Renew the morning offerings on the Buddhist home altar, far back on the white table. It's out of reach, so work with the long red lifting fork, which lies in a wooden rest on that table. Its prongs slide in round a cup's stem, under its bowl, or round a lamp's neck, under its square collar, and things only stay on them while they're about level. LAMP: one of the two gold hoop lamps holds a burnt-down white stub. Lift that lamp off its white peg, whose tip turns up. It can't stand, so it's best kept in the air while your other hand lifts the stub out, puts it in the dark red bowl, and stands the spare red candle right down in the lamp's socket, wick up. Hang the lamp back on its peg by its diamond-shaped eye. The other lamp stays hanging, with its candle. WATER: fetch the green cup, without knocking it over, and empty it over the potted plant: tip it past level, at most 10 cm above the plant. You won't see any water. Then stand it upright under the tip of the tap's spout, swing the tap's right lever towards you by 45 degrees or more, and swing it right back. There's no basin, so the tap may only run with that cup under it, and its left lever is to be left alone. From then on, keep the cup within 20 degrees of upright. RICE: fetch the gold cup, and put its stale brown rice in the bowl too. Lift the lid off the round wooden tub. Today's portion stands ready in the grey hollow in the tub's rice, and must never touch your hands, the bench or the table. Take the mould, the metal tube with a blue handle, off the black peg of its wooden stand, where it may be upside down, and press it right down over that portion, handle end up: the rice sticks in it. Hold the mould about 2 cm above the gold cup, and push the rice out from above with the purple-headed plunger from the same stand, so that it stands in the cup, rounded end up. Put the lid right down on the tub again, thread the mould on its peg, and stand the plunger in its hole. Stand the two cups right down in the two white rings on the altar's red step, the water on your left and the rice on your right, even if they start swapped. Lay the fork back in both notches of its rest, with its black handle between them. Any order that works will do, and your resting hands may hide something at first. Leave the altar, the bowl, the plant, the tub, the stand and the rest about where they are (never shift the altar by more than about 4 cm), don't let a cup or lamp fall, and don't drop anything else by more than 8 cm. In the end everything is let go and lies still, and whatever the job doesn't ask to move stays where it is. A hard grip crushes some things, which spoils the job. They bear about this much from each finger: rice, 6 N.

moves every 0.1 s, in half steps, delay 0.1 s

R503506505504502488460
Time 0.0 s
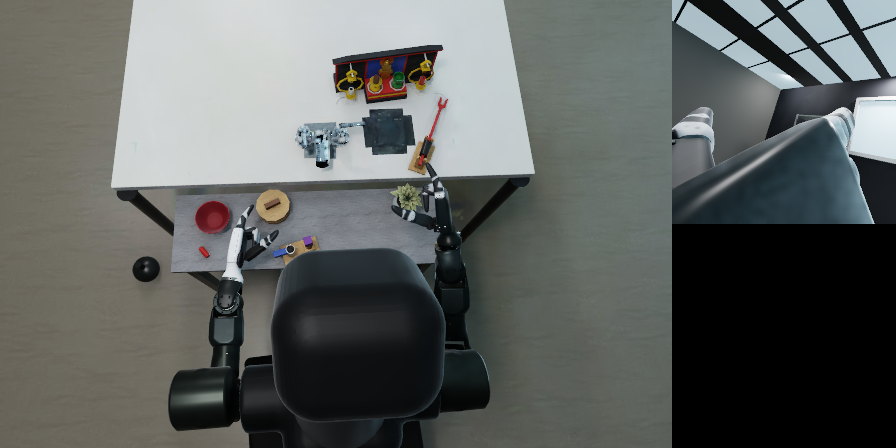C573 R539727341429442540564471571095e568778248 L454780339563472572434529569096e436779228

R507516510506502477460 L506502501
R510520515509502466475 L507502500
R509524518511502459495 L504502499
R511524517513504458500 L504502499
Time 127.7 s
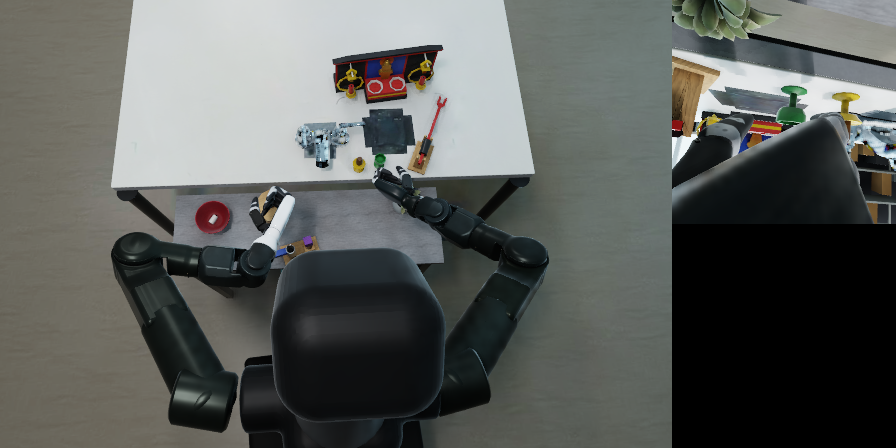C573 R533788375489557582403513478049e596734298 L456764348463549579593512536033e400725297

R483496511498494501500
R488496508
R493494504
R497496502
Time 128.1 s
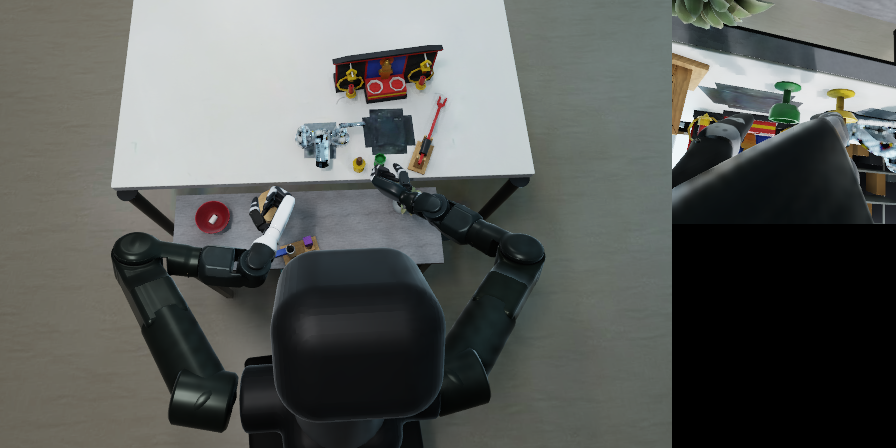C573 R532788376487557581404512476049e595734299 L456764348463549579593512536033e400725297

R498496501
R498496501
R498498501
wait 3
R495508515
R494516530503500501500
R487518539
R483520540
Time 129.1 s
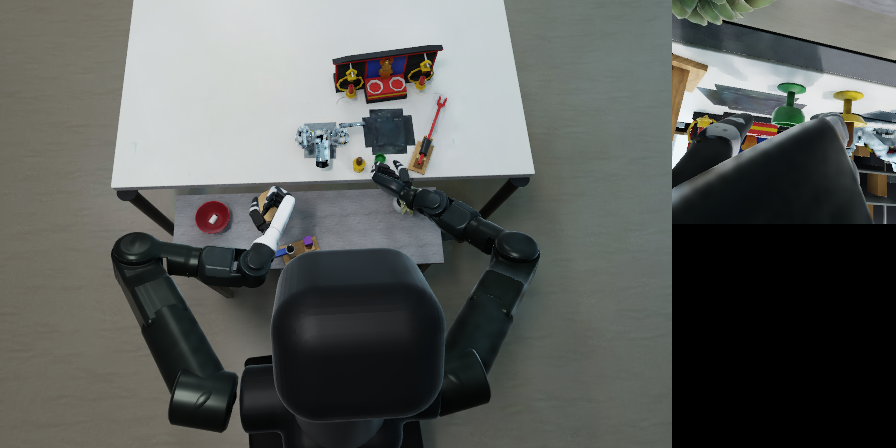C573 R532790381487557581404512476049e592735301 L456764348463549579593512536034e400725297

R485512524503498501489
R487502509503500501489
R491498501501498502495
hold
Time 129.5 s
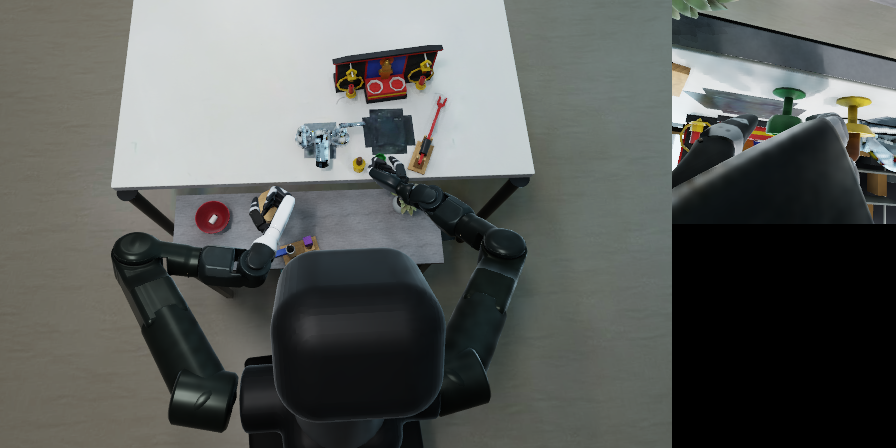C573 R530792384487557581404512476042e588737302 L456764348463549579593512536034e400725297

hold
hold
R498498501500500500463
R498498501500500500463
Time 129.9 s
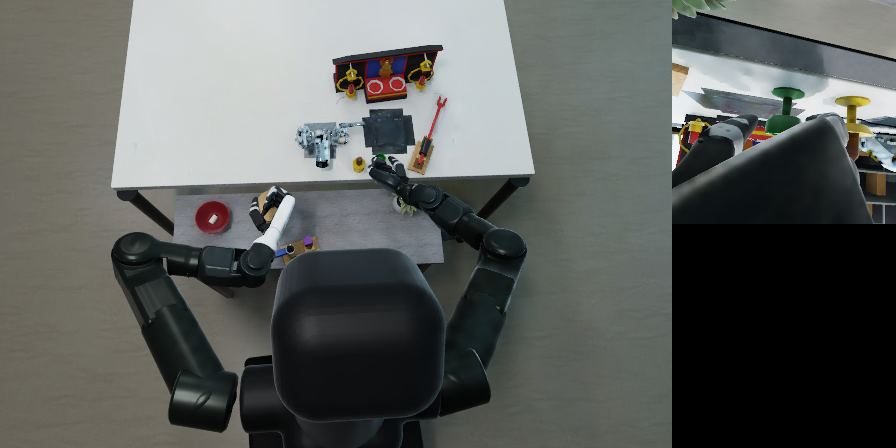C573 R530792384486557581404512475031e588737302 L456764348463549579593512536034e400725297

R498500501500500500477
R500500500500500500477
R500500500500500500477
R503480501
R503460501500504500490
R507444503
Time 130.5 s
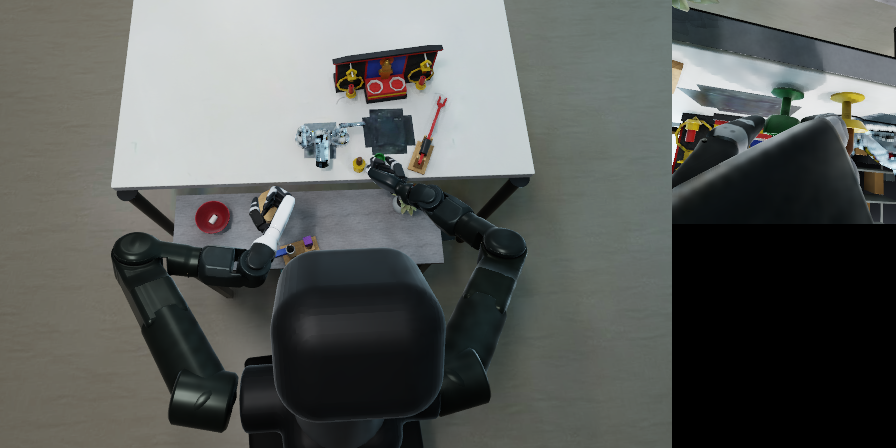C573 R529789384486557581404511475031e588735303 L456764348463549579593512536034e400725297

R509440503
R512462504
R510482505
R508498502
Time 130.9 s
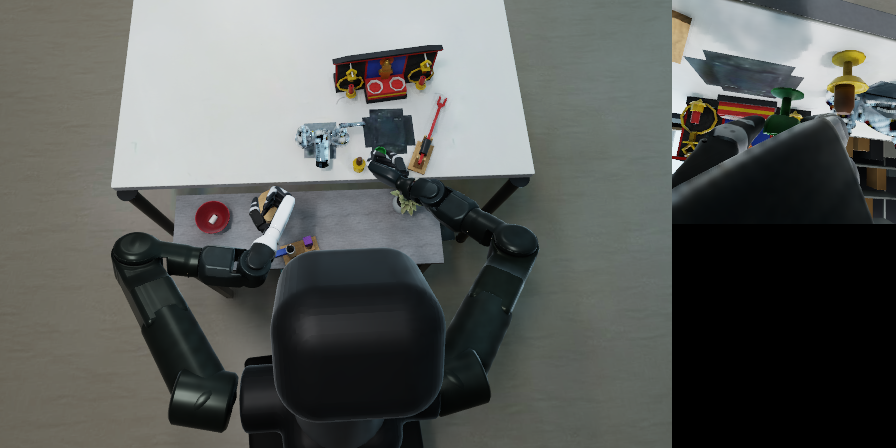C573 R529782384486556582404511476031e591731303 L456764348463549579593512536034e400725297

R504502499
R504502499
hold
hold
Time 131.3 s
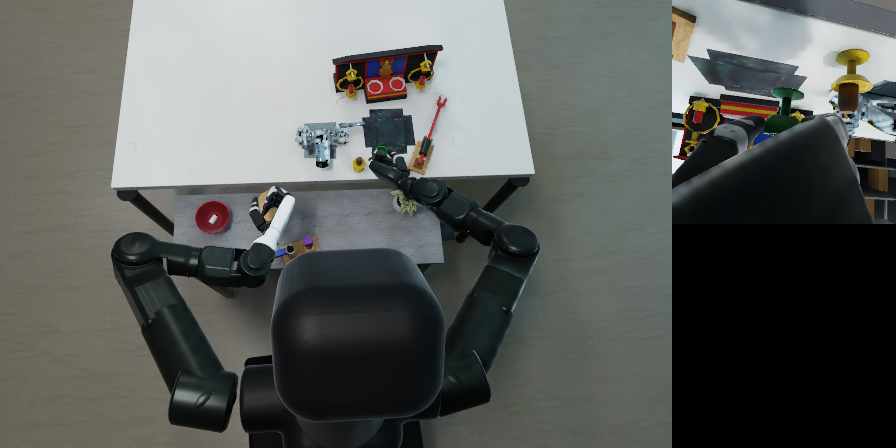C573 R530782384487556582404512476031e592731303 L456764348463549579593512536034e400725297

hold
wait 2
R515506479499492498490
R528512458499486498490
R549510447500482500490
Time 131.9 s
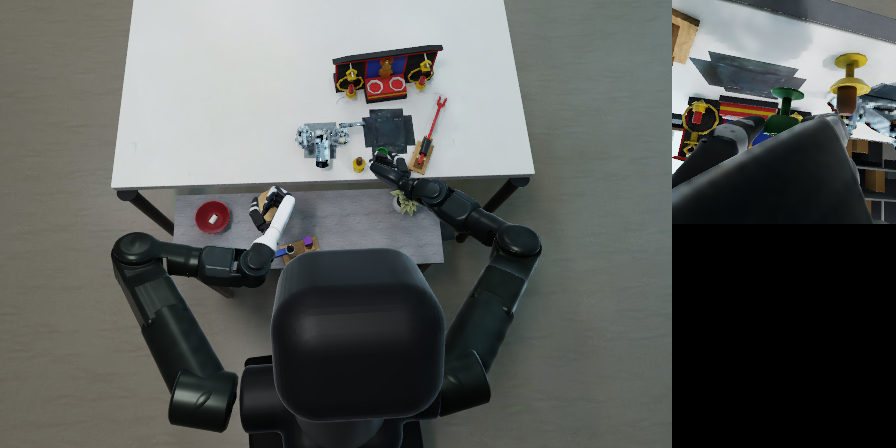C573 R531782381483556581405512472031e595730301 L456764348463549579593512536034e400725297

R562514441500484500490
R560514449499488498490
R556514451499488498490
R547510455502488499490
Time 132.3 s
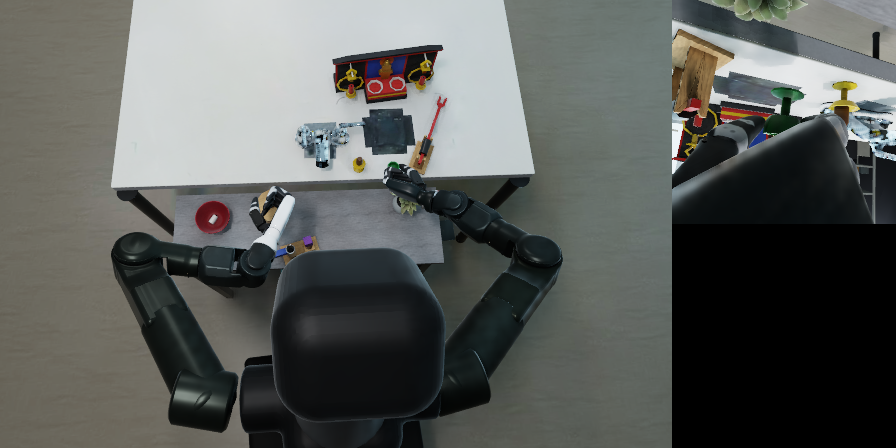C573 R539783371474556578408512462031e603728295 L456764348463549579593512536034e400725297

R543510460499490498490
R536510464499492498490e526508464
R524504477e518514469
R521514474497496499490
